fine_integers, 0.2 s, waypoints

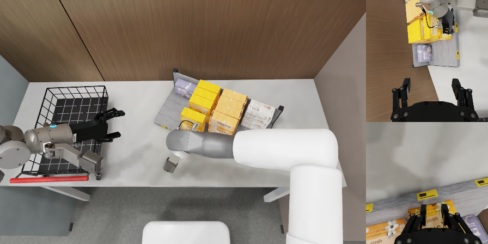R 502 -19 50, 48 -3 -87, 44 87 21, 26. L 432 185 292, 48 -68 -56, -49 32 -81, 71. Camera 139 -25 879, 45 3 -89, 0 -100 -3
50187,-1871,4981,6727,25556,1369,2595,43188,18473,29195,-10563,23987,-13723,7141

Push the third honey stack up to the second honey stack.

51350,-2325,4416,6482,25591,1233,2604,43178,18467,29188,-10568,23984,-13721,7240
